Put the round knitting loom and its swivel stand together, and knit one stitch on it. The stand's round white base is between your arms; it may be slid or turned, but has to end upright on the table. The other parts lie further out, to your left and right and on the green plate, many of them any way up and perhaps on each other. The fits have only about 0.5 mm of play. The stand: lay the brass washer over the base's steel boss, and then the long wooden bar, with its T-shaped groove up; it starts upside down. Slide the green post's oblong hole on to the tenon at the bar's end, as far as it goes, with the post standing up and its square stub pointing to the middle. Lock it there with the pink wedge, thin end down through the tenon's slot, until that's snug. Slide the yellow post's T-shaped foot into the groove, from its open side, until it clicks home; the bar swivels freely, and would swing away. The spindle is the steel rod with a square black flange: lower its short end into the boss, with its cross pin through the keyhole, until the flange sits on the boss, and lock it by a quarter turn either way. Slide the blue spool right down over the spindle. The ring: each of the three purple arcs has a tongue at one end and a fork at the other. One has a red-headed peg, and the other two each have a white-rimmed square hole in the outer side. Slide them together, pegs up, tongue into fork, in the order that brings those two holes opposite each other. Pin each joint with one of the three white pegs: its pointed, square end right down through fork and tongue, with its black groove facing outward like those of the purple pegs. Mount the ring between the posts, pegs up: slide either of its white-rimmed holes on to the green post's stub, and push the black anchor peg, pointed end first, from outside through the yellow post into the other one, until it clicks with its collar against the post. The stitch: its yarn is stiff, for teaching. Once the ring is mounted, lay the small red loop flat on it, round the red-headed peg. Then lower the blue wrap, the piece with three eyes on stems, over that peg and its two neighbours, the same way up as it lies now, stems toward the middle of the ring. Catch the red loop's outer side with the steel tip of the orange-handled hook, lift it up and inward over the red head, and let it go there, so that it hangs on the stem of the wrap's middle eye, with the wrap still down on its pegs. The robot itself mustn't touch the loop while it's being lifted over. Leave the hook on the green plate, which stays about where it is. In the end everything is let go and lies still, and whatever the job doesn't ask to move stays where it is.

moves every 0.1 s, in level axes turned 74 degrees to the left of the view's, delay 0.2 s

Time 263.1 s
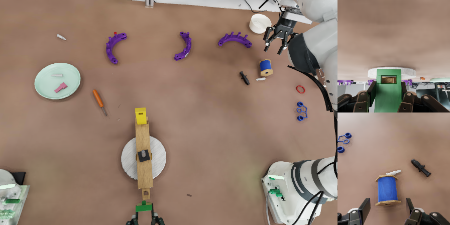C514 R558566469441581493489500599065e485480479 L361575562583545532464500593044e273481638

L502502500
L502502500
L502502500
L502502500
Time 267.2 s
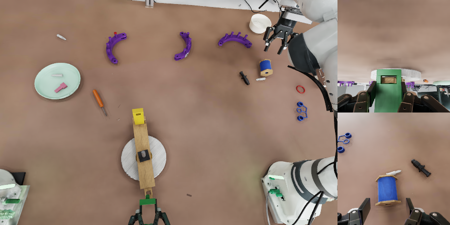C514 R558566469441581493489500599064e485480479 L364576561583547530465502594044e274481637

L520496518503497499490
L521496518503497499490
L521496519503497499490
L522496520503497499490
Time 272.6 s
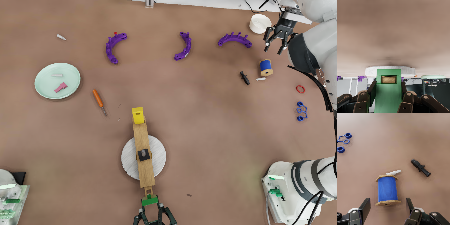C514 R558566469441581493489500599064e485480479 L366576560580540545451500587044e280488629

L504498503
L502498502
L499498501
L497498500
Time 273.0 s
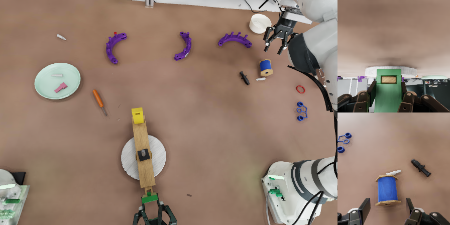C514 R558566469441581493489500599064e485480479 L368576561580540544452500587044e279488629

L497498500
L498499499
L498499499
L498499499
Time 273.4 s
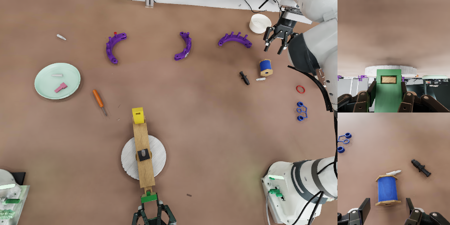C514 R558566469441581493489500599064e485480479 L368576561581540544452500588044e279488630

hold
hold
hold
hold
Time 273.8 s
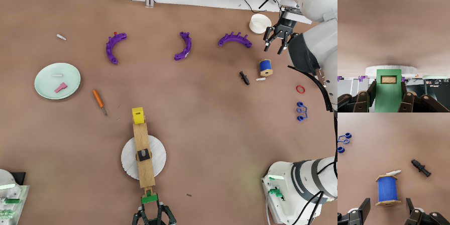C514 R558566469441581493489500599064e485480479 L368576561581540543453500588044e279488630

L503501502
L506501503
L508501503
L509500503
L510500503
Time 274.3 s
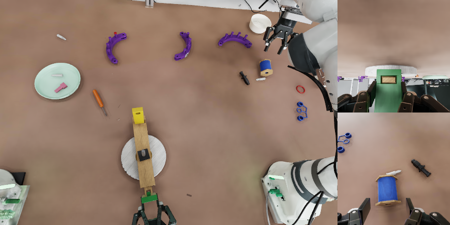C514 R558566469441581493489500599064e485480479 L368576561580541543453500588044e279487630

L511499503
L512499503
L513499503
L514499503
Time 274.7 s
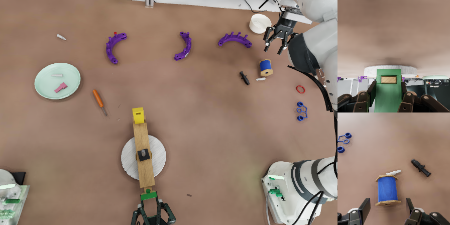C514 R558566469441581493489500599064e485480479 L370576562580541544452500588044e279487630

L514499503
L512499501
L509499500
L507499499
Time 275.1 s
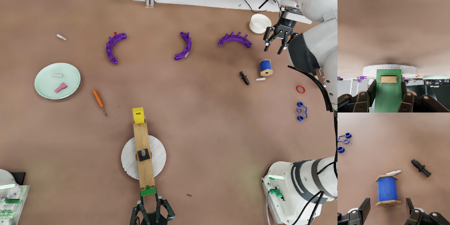C514 R558566469441581493489500599064e485480479 L372576563580541544452500588044e279486630

L506499499
L506499499
L505499499
L504499499
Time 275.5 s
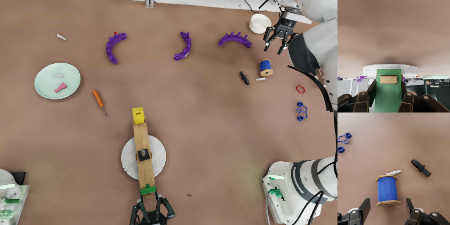C514 R558566469441581493489500599064e485480479 L373576564580541544452500588044e279486630

L502499499
L502499500
L502500500
hold
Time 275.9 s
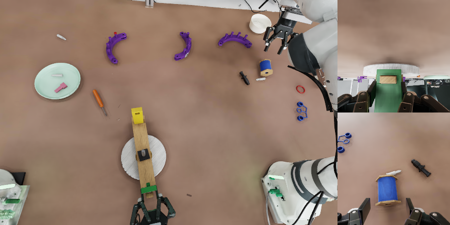C514 R558566469441581493489500599064e485480479 L374576563580541543453500588044e279486630

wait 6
L502499500500500499518
L502499500500500499518
L502499500500500499518
L500501500500500500513
L495503499
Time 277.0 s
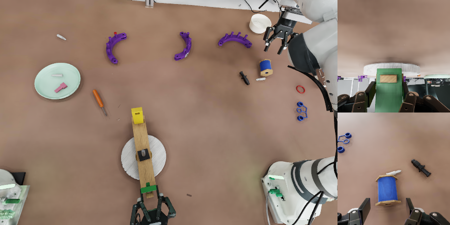C514 R558566469441581493489500599064e485480479 L375575563581540543453499588055e280486629

L492503498
L491503498
L492502498
L494501499
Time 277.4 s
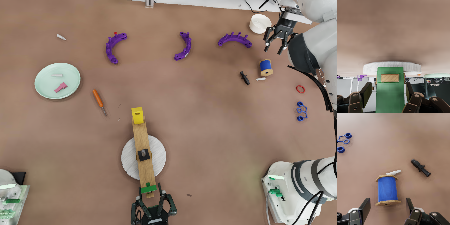C514 R558566469441581493489500599064e485480479 L376575564581540544452499588062e280486629

L497501500
hold
hold
L487494494
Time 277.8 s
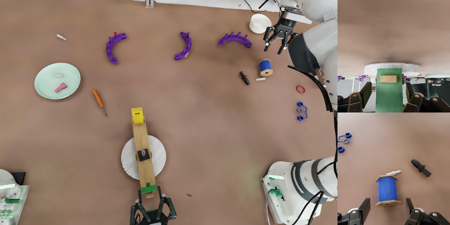C514 R558566469441581493489500599064e485480479 L374575563581540543454499589062e279486630

L474487486
L459472479498494501500
L449459474498490502500
L459444481495477506500
L474436488492466509500
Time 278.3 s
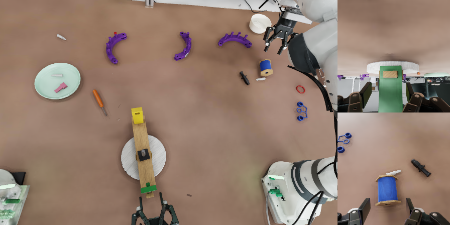C514 R558566469441581493489500599064e485480479 L367572560581540544453499588062e280485629

L496438499490458511500
L510443504488454511500
L517451512487453510500
L517457517487453508500
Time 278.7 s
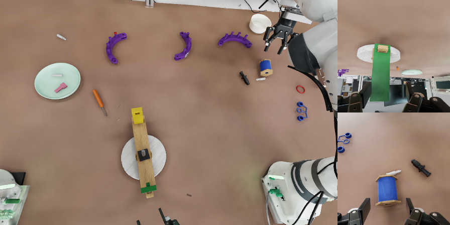C514 R558566469441581493489500599064e485480479 L358553558562547563428500570062e289481624

L515463521487454505500
L513465524487454503500
L514468527487455502500
L515470531487455501500
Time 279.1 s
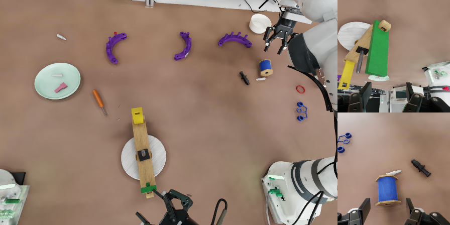C514 R558566469441581493489500599064e485480479 L367540564522561576404500528062e308472616

L517473535487454500478
L517475539487453499478
L518478541487452498479
L519481540487452497494
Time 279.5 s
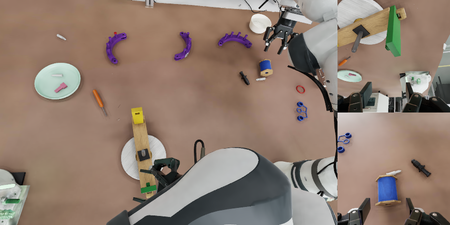C514 R558566469441581493489500599064e485480479 L375531572490572569401502484054e317463618

L521485540487453495500
L520488539488453494500
L520490539489453492500
L520492538490453491500
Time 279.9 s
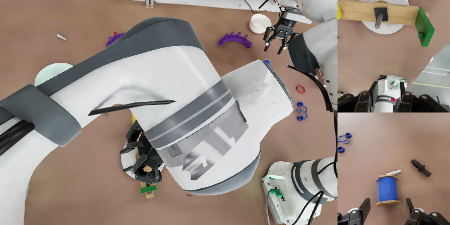C514 R558566469441581493489500599064e485480479 L386524584466581548420502440040e320453624

L522494538492453490500
L523495538493454490500
L526497538494454489500
L528498538496454488500
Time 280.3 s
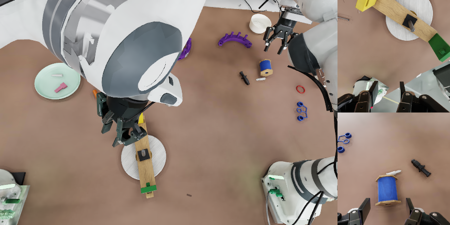C514 R558566469441581493489500599064e485480479 L396520596459588522456502410040e319445630

L518500525498467491500
L507501513499480495500
L500503502501491497500
L498503496502495497500
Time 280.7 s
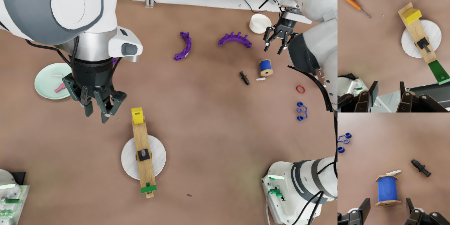C514 R558566469441581493489500599064e485480479 L404519608462593501495499400040e316442634

L498502496502497497500
L499502497501497497500
L500502499501498497500
L501501501
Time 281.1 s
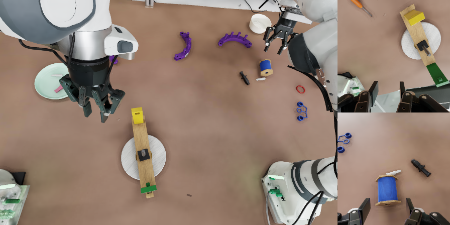C514 R558566469441581493489500599064e485480479 L404519607463593499499499400040e315442634

L501501503
L501500502
hold
hold
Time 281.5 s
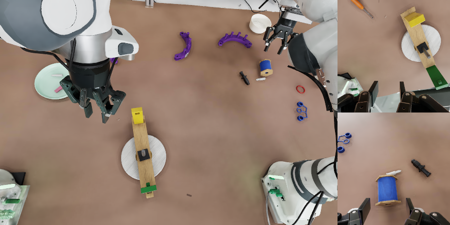C514 R558566469441581493489500599064e485480479 L404519607465594500501500400040e313444633

hold
L511499513500487497500
L522498526500474493500
L532499538502463490500
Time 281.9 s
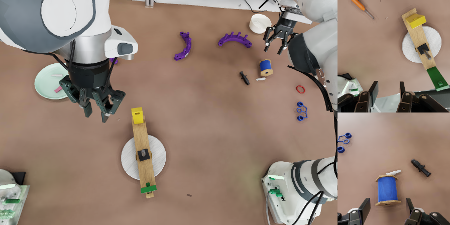C514 R558566469441581493489500599064e485480479 L404519608466594500503501400040e312445633

L536501545504458488500
L537505546506456488500
L538508546508455488500
L539511547510454489500
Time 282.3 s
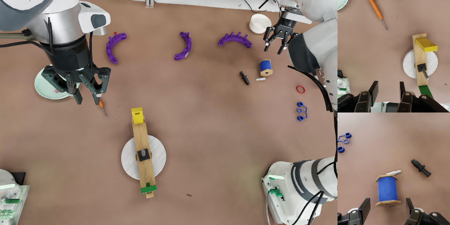C514 R558566469441581493489500599064e485480479 L412518616475596491532499405040e311446632

L539513549512454491500
L539514550513454492500
L538515550514454493500
L538519550515454495500
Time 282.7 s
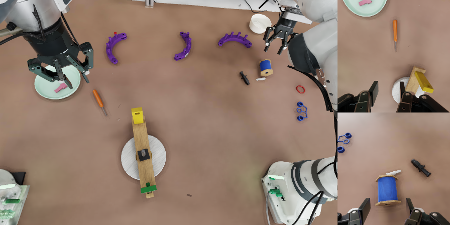C514 R558566469441581493489500599064e485480479 L423519629491599489571499429040e310452627

L537523549515454497500
L536526549516455499500
L536528548516455500500
L535529546516455502500
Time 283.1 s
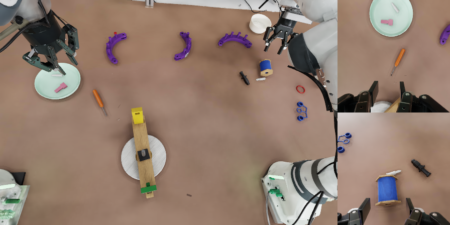C514 R558566469441581493489500599064e485480479 L435523646501600501597499475040e318460619

L535530544516455503500
L533534543516455505500
L531538542516455507500
L526544540515455510500
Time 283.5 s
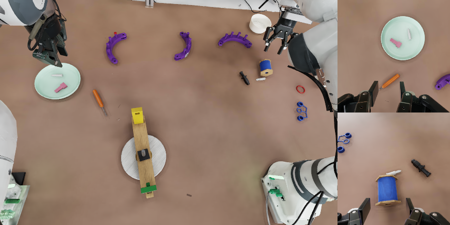C514 R558566469441581493489500599064e485480479 L444531660498599514598499522040e332467614

L522548538513455512500
L516556535512456513500
L512562532511456514500
L503567523508462513500
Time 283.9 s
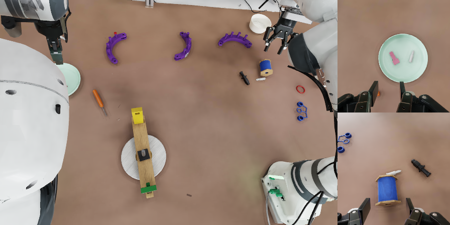C514 R558566469441581493489500599064e485480479 L451545673483596522577499564040e352475613

L497568514506469511500
L492558507504481508500
L488546501502491505500
L492526495501497503500
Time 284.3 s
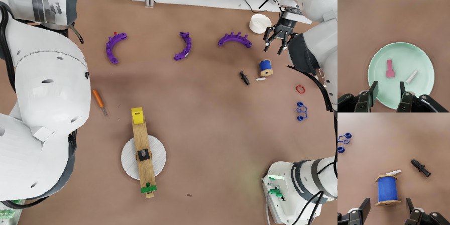C514 R558566469441581493489500599064e485480479 L451565683464592519546500589040e370483616

L497511492
L500503491
L501500490
L501500489
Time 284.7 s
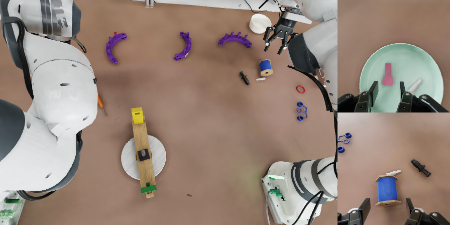C514 R558566469441581493489500599064e485480479 L448574685460590519541500591040e373489616

L501500490
L501500492
L501500494
L502500497
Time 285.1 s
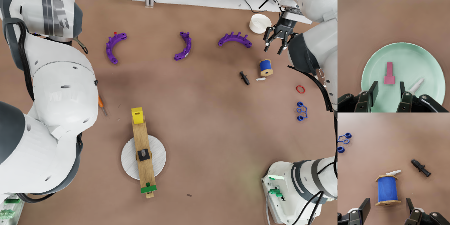C514 R558566469441581493489500599064e485480479 L448574683460590519542499591040e372489616

L502500498
L502500498
L501500498
L501500498
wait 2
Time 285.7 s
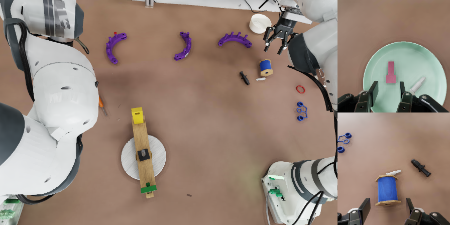C514 R558566469441581493489500599064e485480479 L448574682460590519542499591040e372489616

hold
hold
hold
hold
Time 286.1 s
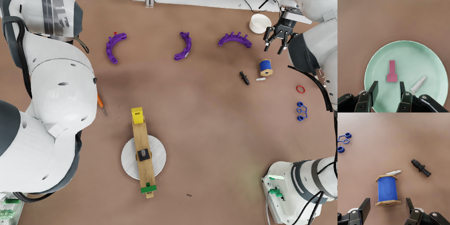C514 R558566469441581493489500599064e485480479 L449574682460590517541501591040e372487616

hold
L496508505502500500500
L492514507
L492515508502499500500
L490516509
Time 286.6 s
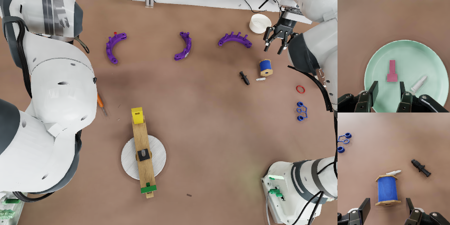C514 R558566469441581493489500599064e485480479 L449575682460590517541501591040e372487617

L490515509
L491514509
L492513508e497503498
L493512507e497503498
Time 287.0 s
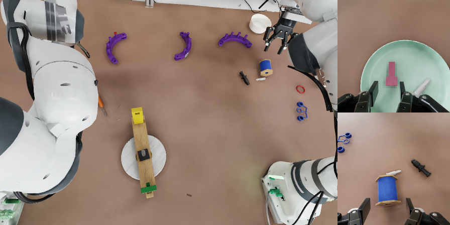C514 R558566469441581493489500599064e485480479 L447579683459589518541500591040e373488616

L493511506
L493508504
L493508504
L493508504
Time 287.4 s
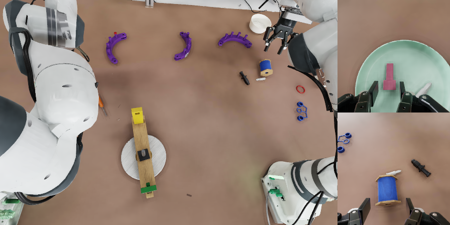C514 R558566469441581493489500599064e485480479 L445583684459589519541499591040e372489616

L494506504
L495504503
L496503503
L496502503
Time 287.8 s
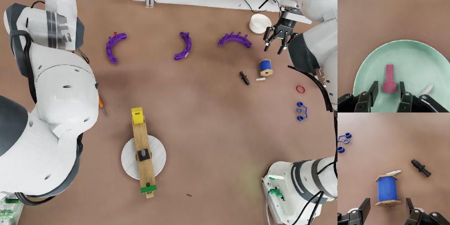C514 R558566469441581493489500599064e485480479 L444584684459589519541500591040e372489616

L496502503
L496502503
L496501503
L497500502
L498500501
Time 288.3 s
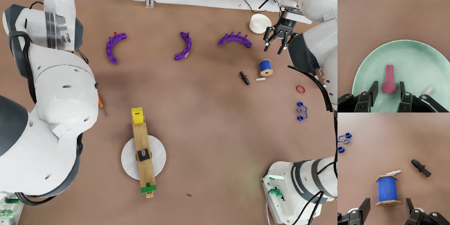C514 R558566469441581493489500599064e485480479 L444585685459590518540500592040e372489616

hold
hold
L500499502
L501499503
